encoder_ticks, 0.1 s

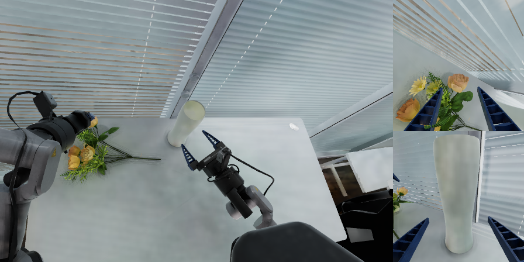R joints -2 -38 22 -113 21 4 -40, 469 -115 106, 87 49 -5, 49 -87 0, 100. L joints -35 44 0 -97 -123 -76 -141, 540 248 124, 62 -32 -72, 34 -72 61, 58. Camera 163 200 856, 39 -37 -84, -18 -93 32
2024,1617,2302,758,2290,2095,1598,100,1655,2549,2051,943,648,1188,439,58

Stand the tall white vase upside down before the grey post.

2024,1617,2302,758,2290,2095,1598,101,1657,2562,2064,921,660,1171,428,58
